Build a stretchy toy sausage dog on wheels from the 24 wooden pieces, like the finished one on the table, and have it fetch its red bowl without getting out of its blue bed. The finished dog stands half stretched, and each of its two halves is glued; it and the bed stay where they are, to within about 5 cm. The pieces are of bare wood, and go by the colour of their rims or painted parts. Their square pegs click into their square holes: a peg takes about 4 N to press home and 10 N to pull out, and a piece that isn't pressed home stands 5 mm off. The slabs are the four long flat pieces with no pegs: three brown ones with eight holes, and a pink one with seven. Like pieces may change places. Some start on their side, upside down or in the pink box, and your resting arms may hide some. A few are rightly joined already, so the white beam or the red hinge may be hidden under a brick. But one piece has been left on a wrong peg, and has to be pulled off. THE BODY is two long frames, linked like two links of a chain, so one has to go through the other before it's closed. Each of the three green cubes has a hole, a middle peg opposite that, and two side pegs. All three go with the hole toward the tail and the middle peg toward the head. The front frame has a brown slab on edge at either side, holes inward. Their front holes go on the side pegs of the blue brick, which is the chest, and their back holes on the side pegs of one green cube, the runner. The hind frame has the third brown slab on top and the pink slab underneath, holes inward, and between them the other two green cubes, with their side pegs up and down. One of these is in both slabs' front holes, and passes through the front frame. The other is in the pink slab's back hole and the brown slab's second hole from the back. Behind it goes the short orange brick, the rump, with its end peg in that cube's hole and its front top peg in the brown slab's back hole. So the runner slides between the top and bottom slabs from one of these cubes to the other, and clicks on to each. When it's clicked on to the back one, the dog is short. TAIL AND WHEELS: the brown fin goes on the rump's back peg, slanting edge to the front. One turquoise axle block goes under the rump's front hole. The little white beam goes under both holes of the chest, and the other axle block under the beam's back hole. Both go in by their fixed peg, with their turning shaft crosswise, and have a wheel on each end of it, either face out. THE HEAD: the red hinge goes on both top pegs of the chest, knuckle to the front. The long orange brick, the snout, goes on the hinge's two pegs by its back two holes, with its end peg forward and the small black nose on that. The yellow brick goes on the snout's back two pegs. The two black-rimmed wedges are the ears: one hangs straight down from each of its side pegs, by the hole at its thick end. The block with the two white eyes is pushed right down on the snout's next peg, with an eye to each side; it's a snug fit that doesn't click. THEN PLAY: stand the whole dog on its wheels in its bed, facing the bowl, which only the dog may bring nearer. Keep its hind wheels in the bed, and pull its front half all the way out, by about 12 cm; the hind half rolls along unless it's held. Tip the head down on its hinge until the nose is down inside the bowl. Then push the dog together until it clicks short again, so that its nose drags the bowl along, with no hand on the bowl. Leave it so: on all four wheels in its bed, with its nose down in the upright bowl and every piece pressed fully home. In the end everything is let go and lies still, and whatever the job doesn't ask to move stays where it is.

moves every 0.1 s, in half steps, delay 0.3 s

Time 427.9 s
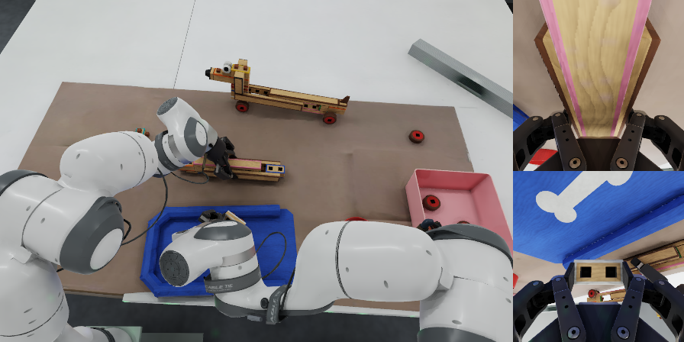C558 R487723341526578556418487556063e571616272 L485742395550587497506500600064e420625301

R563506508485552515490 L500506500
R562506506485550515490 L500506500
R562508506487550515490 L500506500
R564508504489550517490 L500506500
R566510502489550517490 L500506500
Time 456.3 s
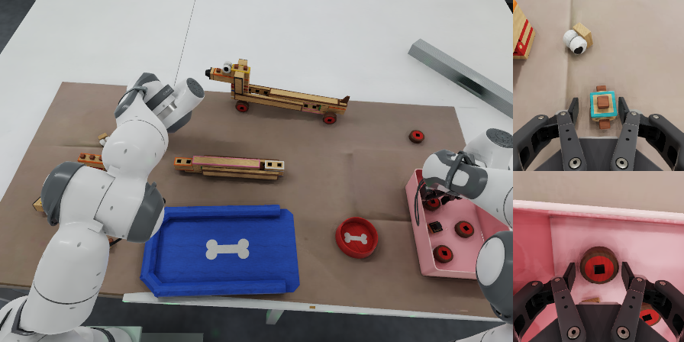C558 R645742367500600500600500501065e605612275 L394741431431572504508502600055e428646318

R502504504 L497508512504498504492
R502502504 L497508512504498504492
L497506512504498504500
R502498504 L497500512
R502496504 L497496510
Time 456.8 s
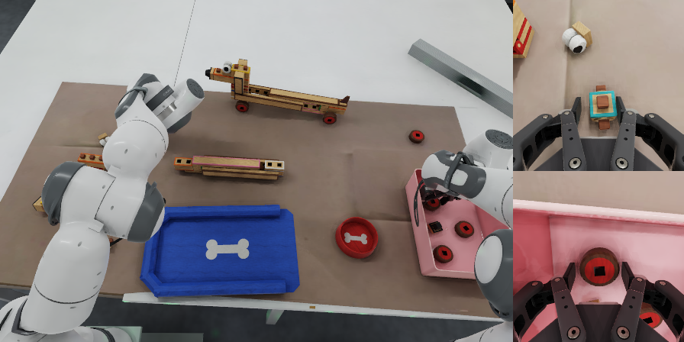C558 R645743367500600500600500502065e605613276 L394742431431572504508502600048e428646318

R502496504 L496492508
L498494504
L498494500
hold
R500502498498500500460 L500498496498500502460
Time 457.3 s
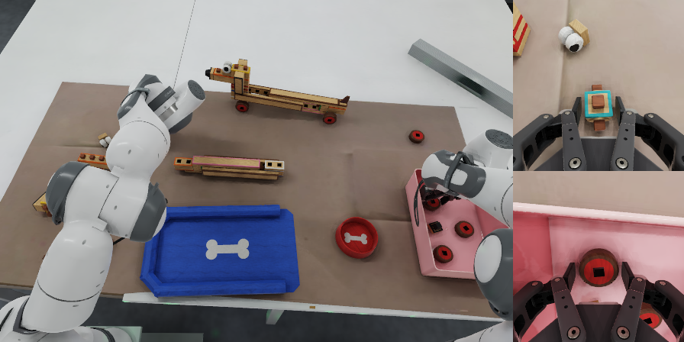C558 R646743367500600500600500502065e605613276 L393743432430571505507500600048e429648319

R498502498498500500460 L500500496498500502460
R498500498498500500460 L502500496498500500460
R498500498498500502460 L502500496498500500468
R498500498498500502460 L502500496498500500468
R498500498498500500460 L502500496498500500468
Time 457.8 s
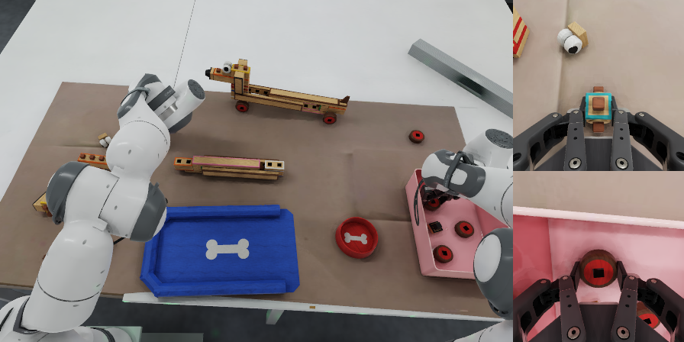C558 R646743367500600500600500502051e605613277 L393743433430571505507500600032e429648319

hold
hold
hold
hold
hold
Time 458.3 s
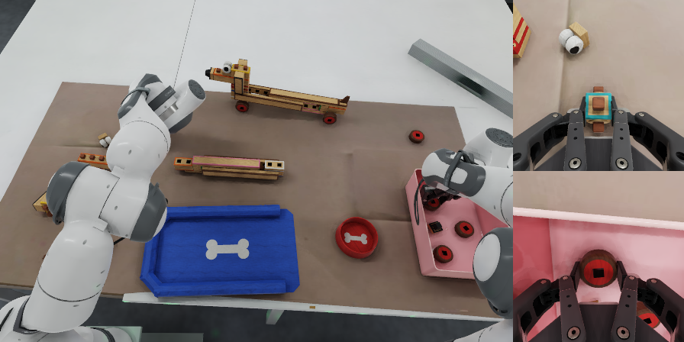C558 R646743367500600499600500502051e605613277 L393743432430571505507500600032e429648319

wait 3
R500470498 L500472500
R500438500 L500444500
R492412498 L500438500500508496490
R484390495 L502442496499518490490
R473380488504504500490 L501454490497524488490
R475404483504504500490 L501472484497520488490
R469408480504506498490 L501482478497522486490
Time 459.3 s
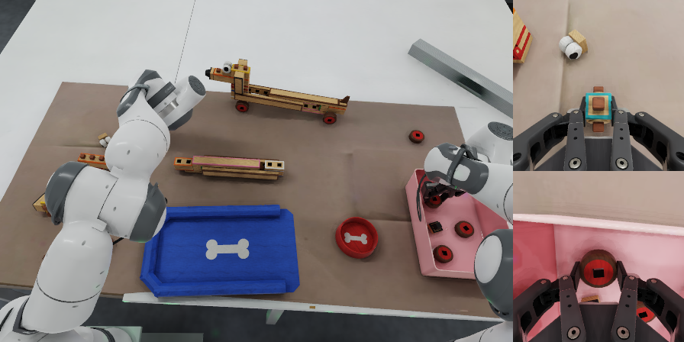C558 R645738368499600497600501503051e605612275 L393738434429571506508500600032e428647319

R467412478504506498490 L503488478497526484490
R459406478504506498490 L505490478497532482490
R467422482 L505492476497526484490
R459424478504504496490 L504490474495526484490
R448428475504504496490 L506490474495528482490
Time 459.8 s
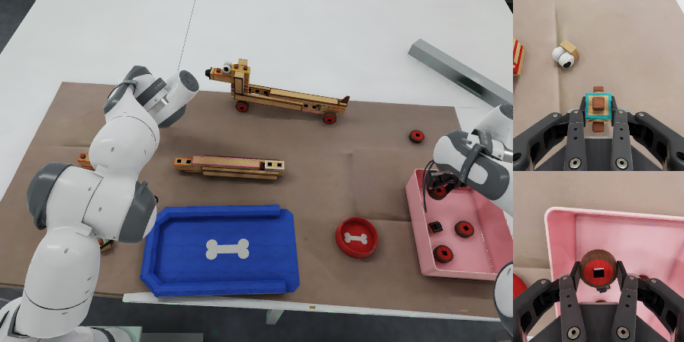C558 R641724368499600498600501501051e606610266 L393733435434574512519500598032e426641315

R436426472502506496490 L509490475495534480490
R448440475504504496490 L507492476497526484490
R442454473504504496490 L508490473495526484490
R436468470504506496490 L510488473495528482490
R420478465504506498490 L515488475495534482490
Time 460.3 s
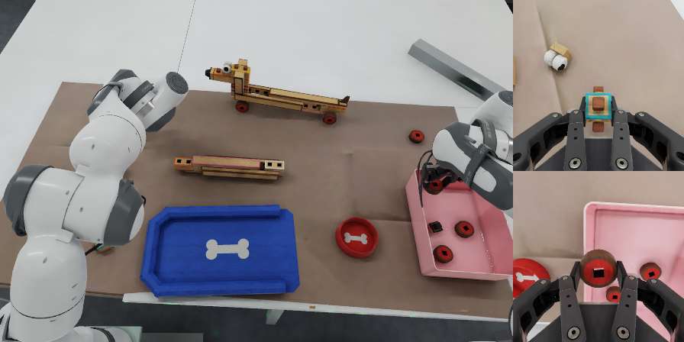C558 R630711366498600498600502499051e606608256 L394732434442579521535501594032e422634311

R436484466504504498490 L511490475495526484490
R432488462504504498490 L510490473495526482490
R430490460504504496490 L514488473493528482490
R419490457504506496490 L518488473493532480490
R436490462504504496490 L516490473495524480490
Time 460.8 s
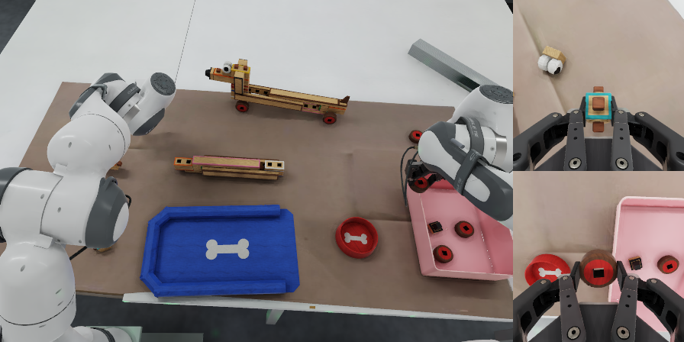C558 R617706364498600498600502497051e606608251 L394731433450583526549502587032e417629307

R434490462506504498490 L518490471495524480490
R434490462506504498490 L518490471493526480490
R421492458506506498490 L522490471491530478490
R438492464506506498490 L518490473495524480490
R432492462506506500490 L516488473495524482490
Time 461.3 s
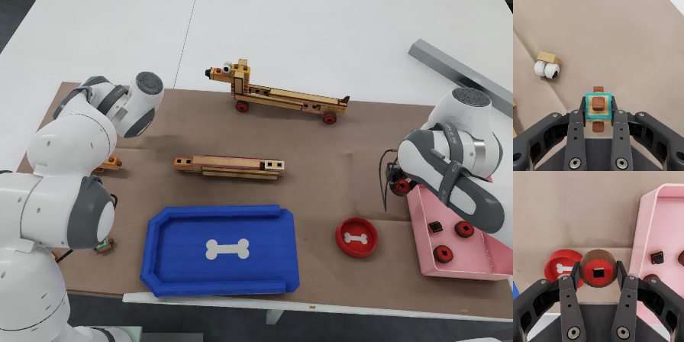C558 R603706361499600497600501495051e605607248 L394730432459586529562504578032e412626305

R430492462506506500490 L518488473493526482490
R418490461506506502490 L522486471491530480490
R434490466504504502490 L519486475495522482490
R428490464504506504490 L517484475495524484490
R424492464504506504490 L517484475493526484490
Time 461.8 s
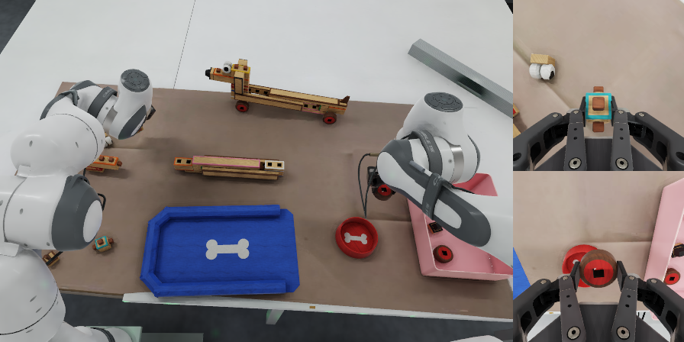C558 R591706358501600497600499494051e604607246 L395730430468590529573504569032e409624303

R412492461504508504490 L520486473491530482490
R428492464504506506490 L517486475495522484490
R426492464504508506490 L514484473493522486490
R424492464504508506490 L516482471491524486490
R414492463504508506490 L518482469489528487490
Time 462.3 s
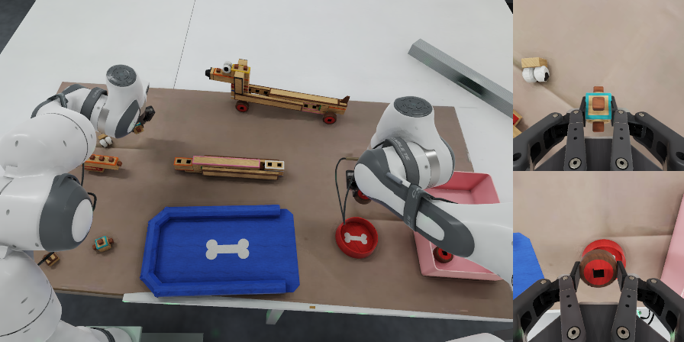C558 R575706355502600498600497493051e603607245 L396729429479594527584504554032e405623302

R430492468504506506490 L516482471491522488490
R426492468504508506490 L515480475491522488490
R424492472502508506490 L515480475491524488490
R412492473502508506490 L517478477489528489490
R429492480502508506490 L513478481491522490490
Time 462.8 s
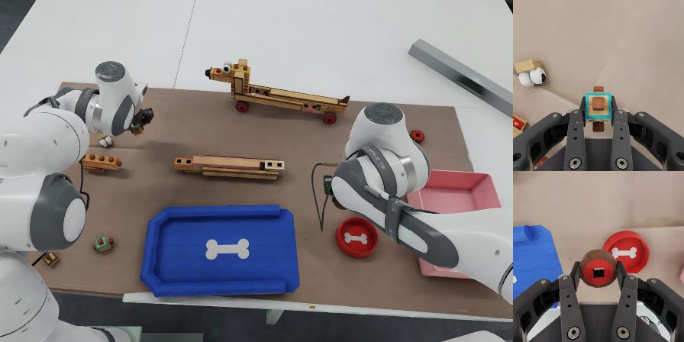C558 R561706351502600498600498491051e601607245 L397729427486596523591503541032e403622301

R423492482504508504490 L515476483491522490490
R419494487502508504490 L517478483491524490490
R405496485502508504490 L517478483489526489490
R421498493502508504490 L515478485491520490490
R419498493500508504490 L513478487491522490490
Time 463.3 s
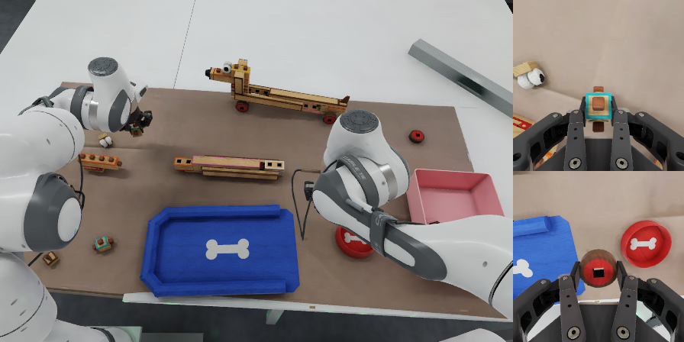C558 R548705346502600498599498489051e600607244 L398728424491598518596503527032e402622301

R415498493500508504490 L515480487489524491490
R403496490500508506490 L517482487487528491490
R421496493500508504490 L514484491492520492490
R417496491500508504490 L514486493492522492490
R415496491500508504490 L516490495492524492490
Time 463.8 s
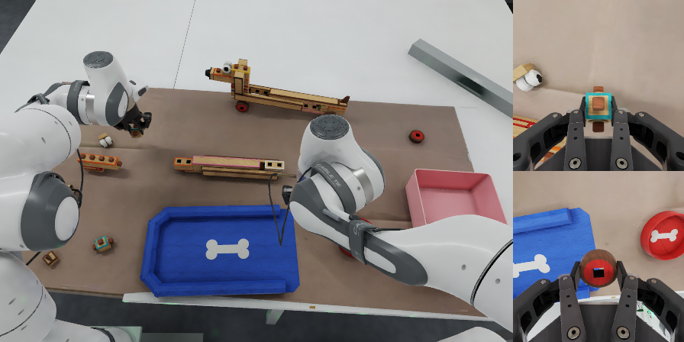C558 R534705342502600499599498487051e597607247 L399727422496599511599503511032e401622301

R405496487500508504490 L516490493488528493490
R421496491500508504490 L514492499492520492490
R419496491500508504490 L514492499492522492490
R415496491500508504490 L516494499490524495490
R405494487500508504490 L518492497488528495490
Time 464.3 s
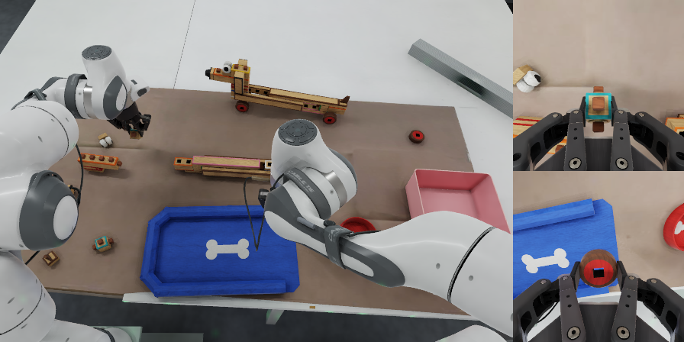C558 R520705340502600499599498485051e593608251 L399725419497600505600503497032e400622302

R423494490500508504490 L516492501492520494490
R421506491500508504490 L514492501492522496490
R421516491500508502490 L512492499490524497490
R411522489500508502490 L510492495488528499490
R428518494500508502490 L508492500492522498490
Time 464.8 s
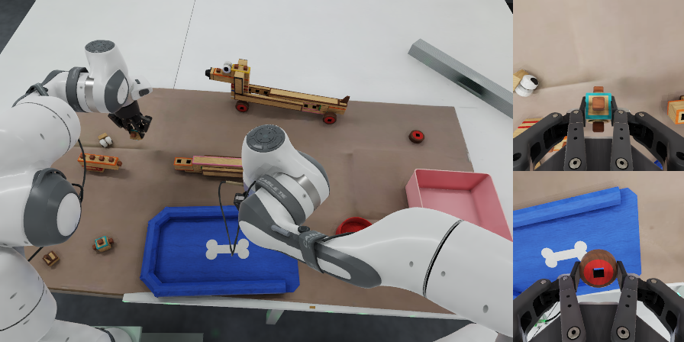C558 R506705336501600499599499484051e588609256 L400724417497600497598502482032e400623304

R434534500502508502490 L506492500492522500490
R440550505504508502490 L504492498492526502490
R440566505504508502490 L502492496490530505490
R454552507506506502490 L502492500492522502490
R456558507506506500490 L502492500492524504490
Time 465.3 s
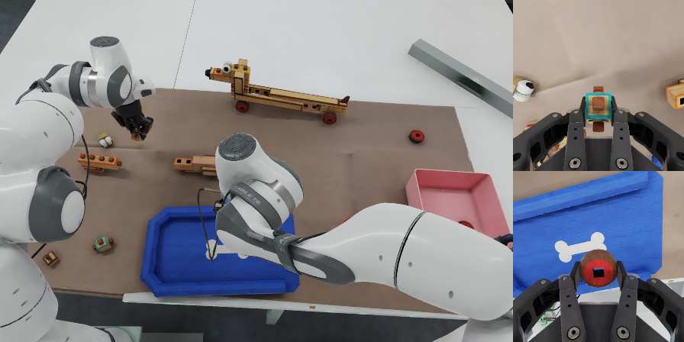C558 R492710332501600497598499481051e581611262 L402724415497599490594500467032e401625306

R459562510508506500490 L500492500490526505490
R456572509508506500490 L502492496490530507490
R467556510508504500490 L502492500492522504490
R469562512508504500490 L504492498490528507490
R471566514510504499490 L506490496488536509490
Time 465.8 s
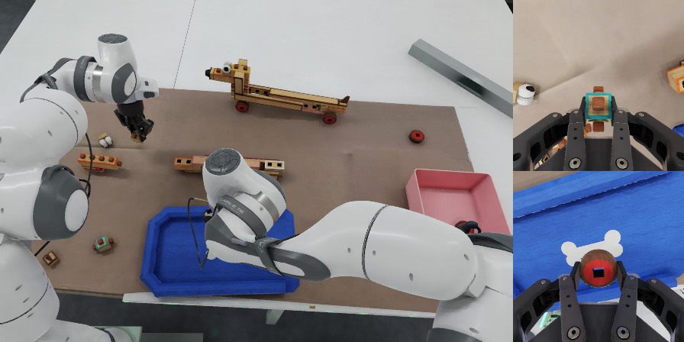C558 R484723330500600495598499478051e575614268 L403723413492598485588499453032e401626308

R477550515510504499490 L506490498490530509490
R483548513510504499490 L508490498491534511490
R489544515508502500490 L508490494489538513490
R493536516508502500490 L508488492489546515490
R497534518510502499490 L509488489487548515490
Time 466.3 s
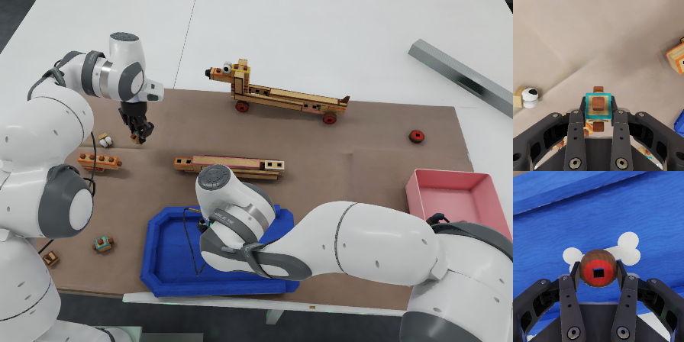C558 R479735329500600495597499476051e570618274 L403722411485597479578499438032e403627309

R497520518510502501490 L509488489487550517490
R499510516510502501490 L509488487489550519490
R501500516510502499490 L509488487489550519490
R503496514510502499490 L509490485491550519490
R503496514510502499490 L507490480491550519490
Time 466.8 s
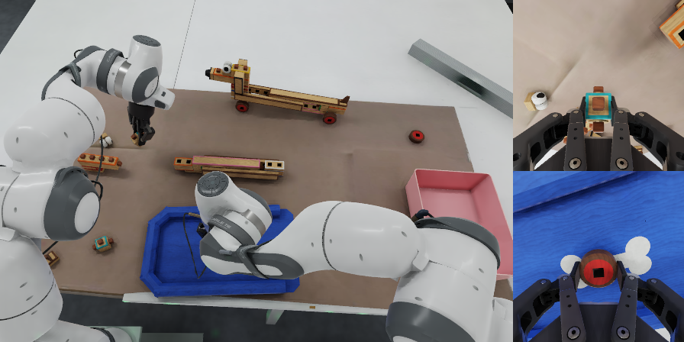C558 R478743329500600495597499476051e567620276 L404721409470593478558499419032e406628309

R503496514510502499490 L505490476493550520490
R503496512508502500490 L504486472493550520490
R504498508 L506482470497550520490
R504498504 L508482469499552518490
R504498500 L508482467501552518490
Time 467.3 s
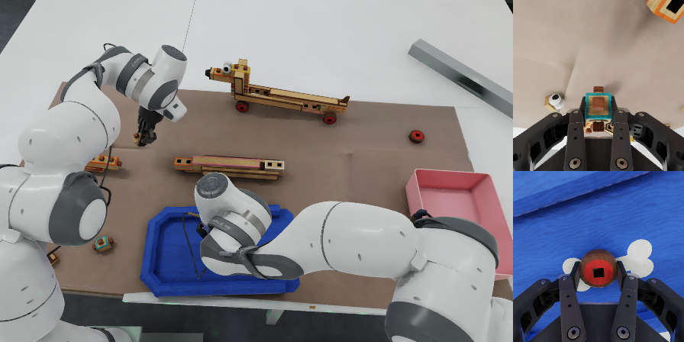C558 R478743331500600497597499476051e566620276 L405720408452586483532499405032e409628308

R504498498 L506482466501552518490
R504498498 L506482466501552518490
R504496498 L504484470503540512490
R504496498 L504486470503540512490
R504496498 L504484470505544514490
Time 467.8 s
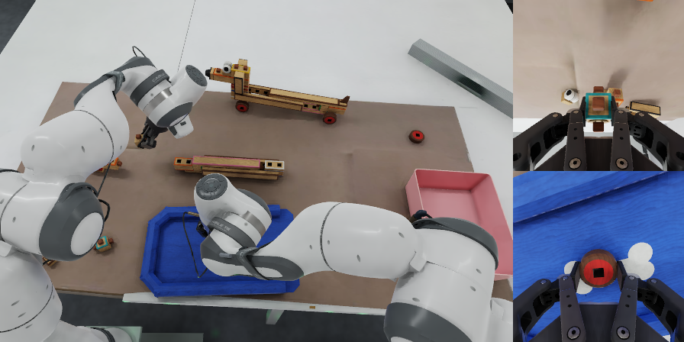C558 R478743332500600499597500475051e566620276 L407719406437578497503499400032e411624302

R504496498 L502486474505536510490
R504496498 L504490474504524506490
R502496500 L503490478502514500490
L501490486502510498490
L501492490502510498490
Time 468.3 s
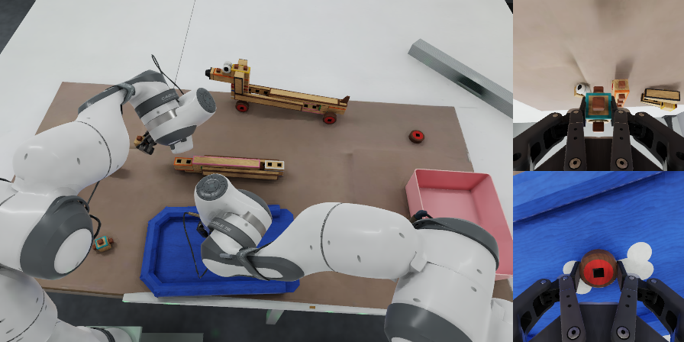C558 R478743331500600499597500475051e566620276 L407718404431571511483499401032e411620296

L503492490502508498490
L501492488502506498490
L499492490
L500494494
hold
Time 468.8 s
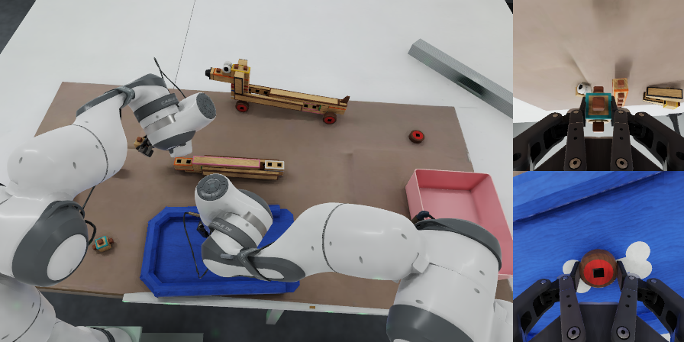C558 R478742331500600499597500475051e567620276 L408717402431571515478499402032e410618293

hold
L500504504
L500504506
L500504506
L500504506
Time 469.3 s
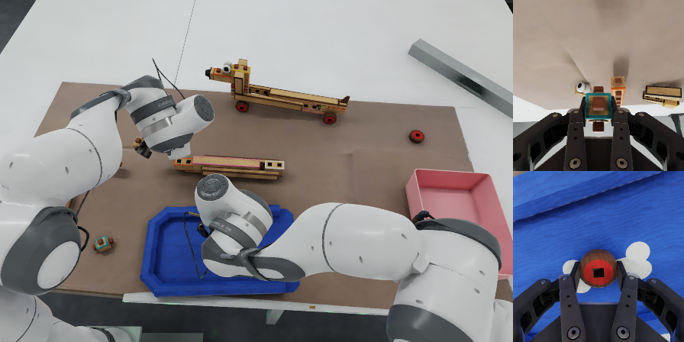C558 R478742331500600499597500475051e567620276 L408716400432571516476500403032e409617291

L502504506
L502504504
L502504504
L502504504
L502504506
L502502506
L502500506
L500498504
L500496504
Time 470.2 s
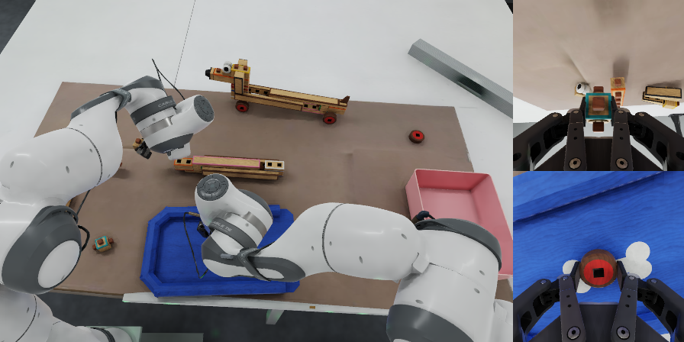C558 R478742331500600499597500475051e567620276 L407717400432571516476499403032e409617291

hold
hold
hold
hold
hold
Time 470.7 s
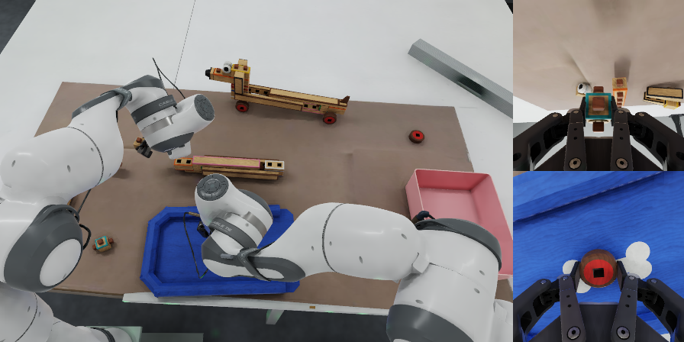C558 R478742331500600499597500475051e567620276 L408717401432571516476500403032e409617291

R500502500500500500526
R500502500500500500526
R500472500500500500526
R500442500500500500521
R508414500500498500509
R518394497
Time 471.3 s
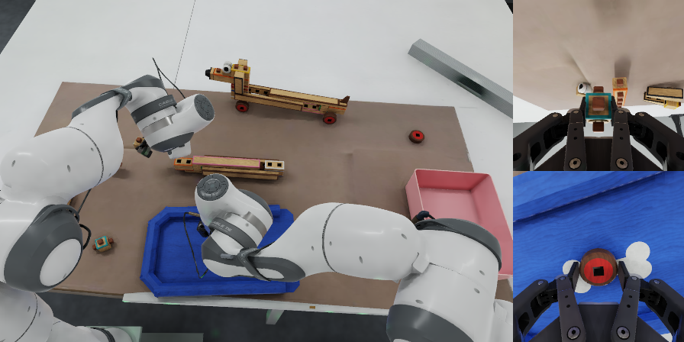C558 R478742331500600499597500475062e567620275 L408717401432571516476500403032e409617291

R526386495
R539390490498496502500
R551398485496494502500
R557406483494492502500
R575426482494492504488
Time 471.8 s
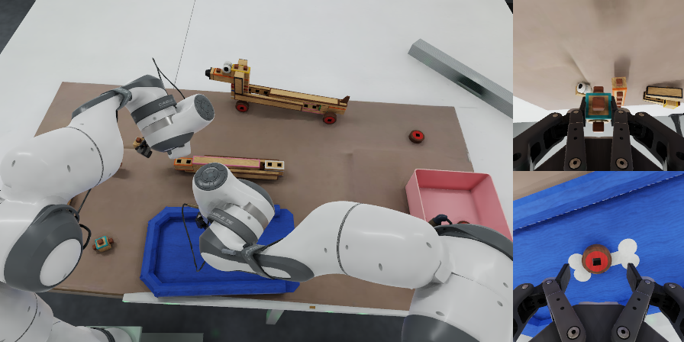C558 R480729333501600501597499475077e571617271 L408716401431571516477500403032e409617291

R589444479494494504488
R601458476496494504488
R609474474496494504500 L519500481500500502490
R608482470496494504500 L536498464498500504490
R610488470496494504500 L553496447496500506490
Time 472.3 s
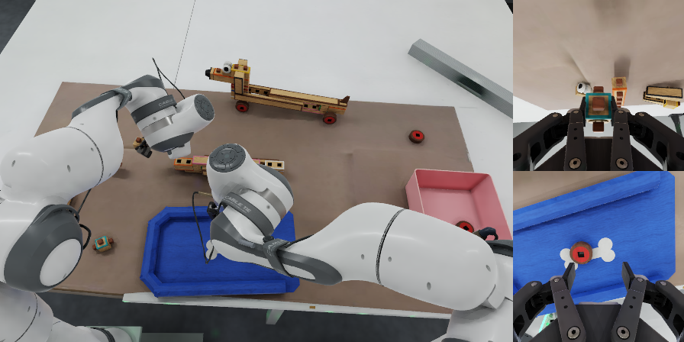C558 R490715334501600501597499477065e580612264 L408716401431571516477500403032e409617291

R578490471496494504500 L547498453
R576492472496494506500 L553500443500498504490
R579492473496494506500 L554502435500496504490
R591494475496494508500 L560502422498496504490
R571492478498496508500 L548504433
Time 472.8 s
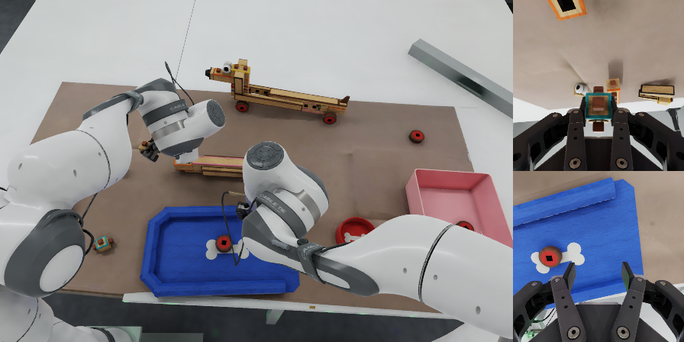C558 R509713333503600500598497479065e589608255 L414716397429568516475496403032e411617291

R573490476498496508500 L550506429498494500490
R575490476500496508500 L552506423498494500490
R587492477498494508500 L559506414496494502490
R569492478500494508500 L546506429498494500490
R573492480500494508500 L550506427498494500490
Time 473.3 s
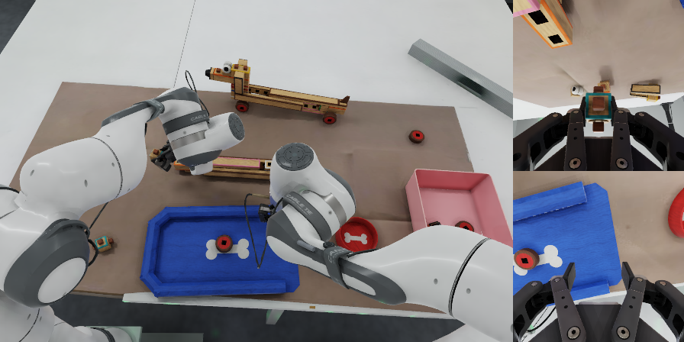C558 R523713332504600499598496480065e596607248 L423715389426565515474493404032e414617289

R577492478500494508500 L550508425498494500490
R589492479500494508500 L557508417496494502490
R569492482500494508500 L546508431498494502490
R575490482502494506500 L550508429498494502490
R579490481502492506500 L554510429498492502490
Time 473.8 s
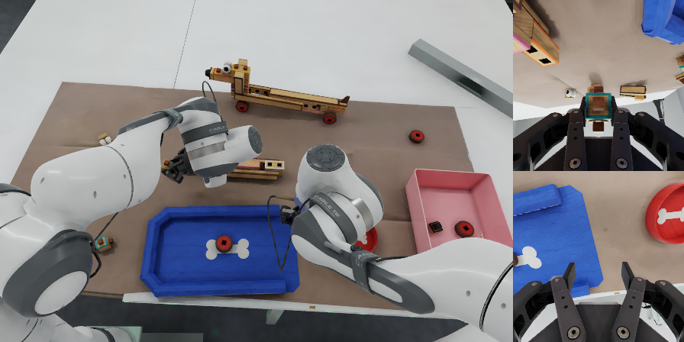C558 R536713331503600498598497482065e602607241 L433715378423563514474490404032e417617287

R593492481502492504500 L562512422496492502490
R575492484502492502500 L551510439498492502490
R581492481504492502500 L555510439496494502490
R585492481504492502500 L558510435496492502490
R597492480504492502500 L568510426494492504490
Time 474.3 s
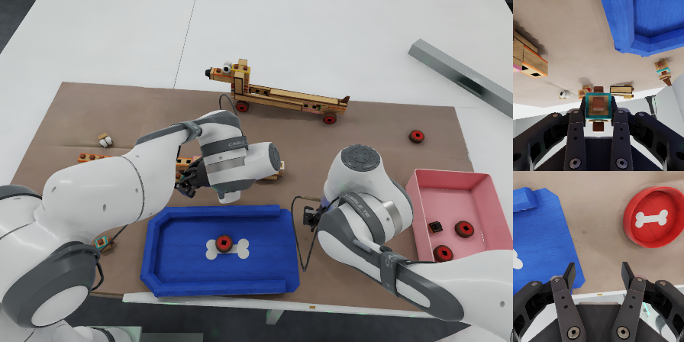C558 R550713331500600498598499483065e607609235 L442714367421560513474487404032e420618286

R577492482502492502500 L555510441496492502490
R579490481504492502500 L559510439496492502490
R583492481504492500500 L560510434496492502490
R595492480504492500500 L566510426496492504490
R573492482502492502500 L553508441496492502490
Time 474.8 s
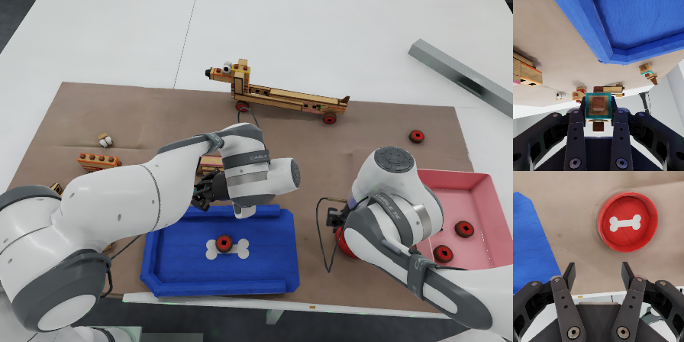C558 R564713330500600498599500484065e612610228 L452714357418557512474484405032e425619286

R575492480502492502500 L556510437496492504490
R579492481502490502500 L560512434496492504490
R593494481504490502500 L568512426494492504490
R571494482504492502500 L555512439496492502490
R573494480504492504500 L555524439496492504490
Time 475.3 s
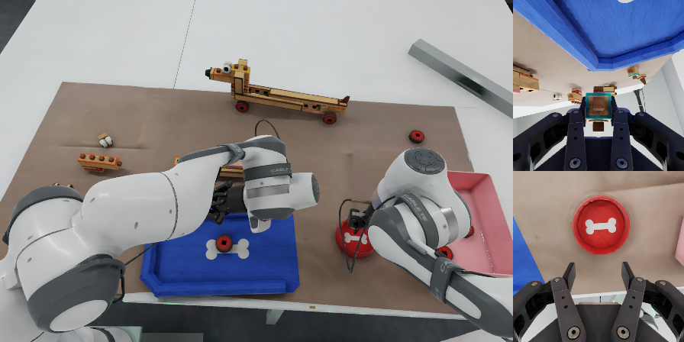C558 R577713330500600498599499485065e615612223 L460714349417554511475481405032e429622286

R577494480504492502500 L555534439496492504490
R589494481502490502500 L560542430494492506490
R569494482502492502500 L549536443496492504490
R569494482502492502500 L536544456496492504490
R573494482504492502500 L524552469496490502490
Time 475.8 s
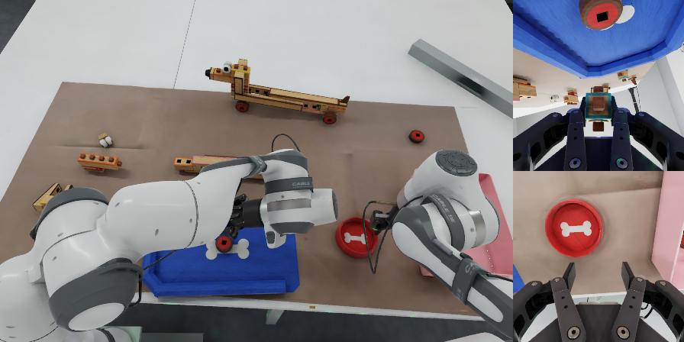C558 R593713329501600498599499487065e616615217 L471716339414551510476477406032e436626288

R587496481504490502500 L516560473496490502490
R565496482504492502500 L513548475498490500490
R567494480504492502500 L511544477498492498490
R571494482502492502500 L511540479500492498490
R583494481502490502500 L511540479500492496490
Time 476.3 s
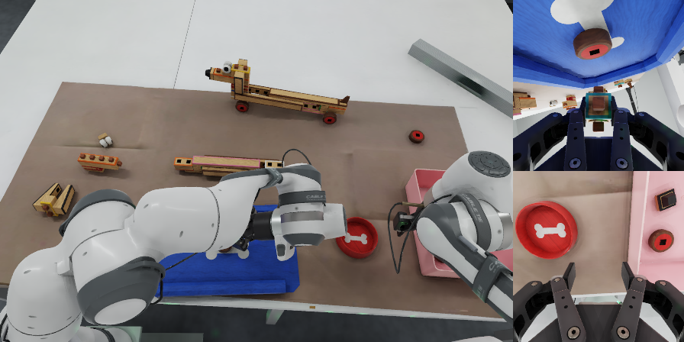C558 R608713328501600498599499489065e617616214 L475724334412547509477474406032e443632290

R565494484502492502500 L511534481502494496490
R569494488502492502500 L511526481502494494490
R574498490504492502500 L509518483502494494490
R586502491504490502500 L509512483502494494490
R586522493504490502500 L507510484502494496490
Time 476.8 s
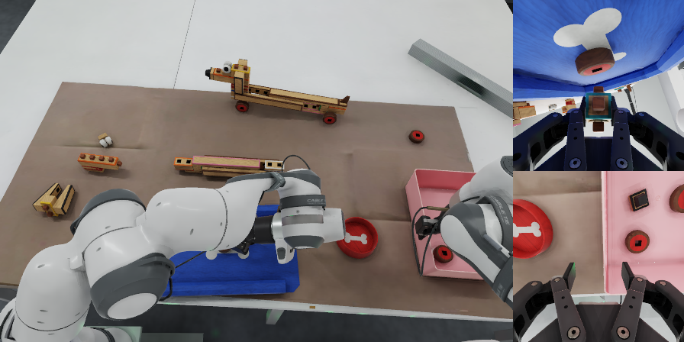C558 R622714327500600498599500490065e617617212 L476730334412546507478473406032e445635292

R580538497504492500500 L507508484500494496490
R566548500502492500500 L505508486500494496490
R550548501500492498500 L503506490
R532552502498492498500 L502502496
R522550501498492498500
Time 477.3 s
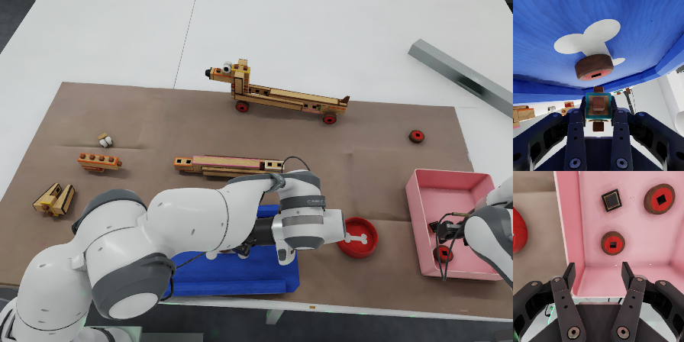C558 R636716325499600500600501492065e617617212 L476731332412547506479474406032e445635292

R514548501498494498500
R512542499500494498500
R510536499500494498500
R508530500500494498500
R508528500500494498500
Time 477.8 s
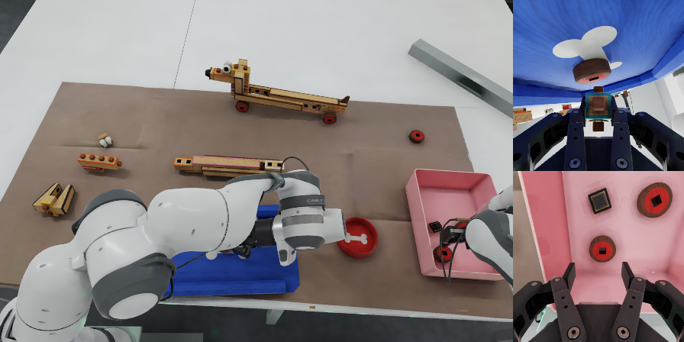C558 R641724325499600500600501493065e618615216 L477732332412548505481474405032e445635292

R508528500500494498500
R508528500500494498500
R508524500500494498500
R506518500500494498500
R506512500500494498500
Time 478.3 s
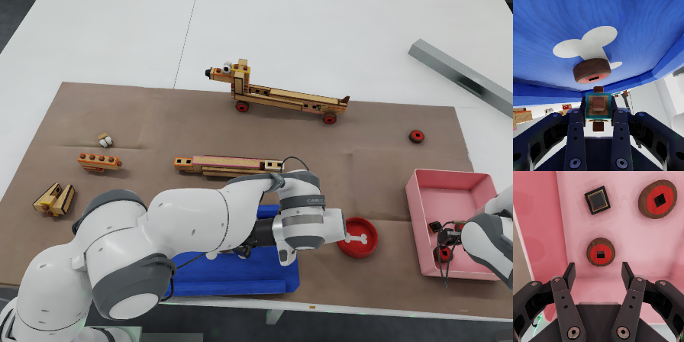C558 R642728325499600500600501493065e617614219 L477732332412548505481474405032e445635292

R504508502500494500500
R504508502500494500500
R504508502500494500500
R504508502
R502506502
